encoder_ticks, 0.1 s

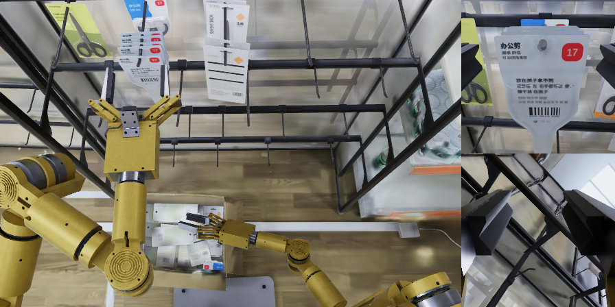R joints -102 95 80 -75 92 44 111, 327 99 596, 31 93 -20, -61 36 71, 43. L joints -33 100 -9 -98 -42 126 -95, 496 113 1247, 99 1 -10, 1 -100 0, 90. Camera 68 -50 1909, 35 -1 -94, -5 -100 -1
882,3128,2960,1194,3093,2544,3307,43,1670,3185,1943,934,1574,3477,963,90

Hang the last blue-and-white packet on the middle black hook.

882,3128,2960,1194,3093,2544,3307,45,1652,3193,1976,891,1559,3494,910,91
